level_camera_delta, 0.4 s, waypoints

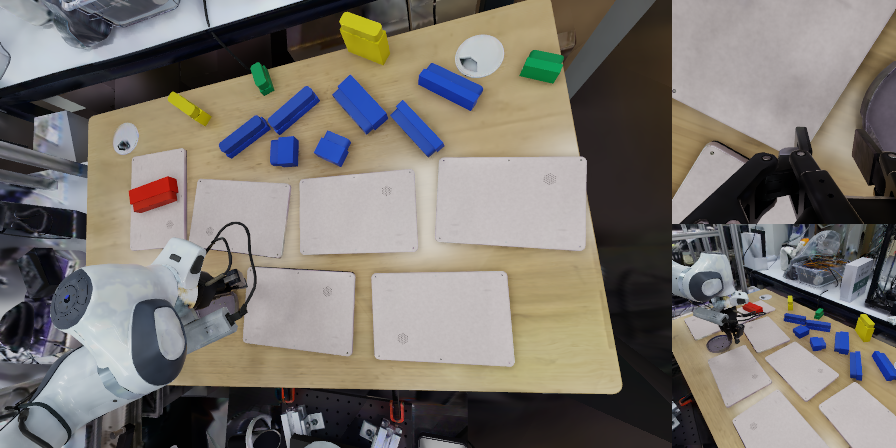R -417 636 -60, -1 100 -4, -91 -2 -42, 37. Camera 700, -28 95 11, 96 28 0

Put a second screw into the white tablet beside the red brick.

R460500450514426489501
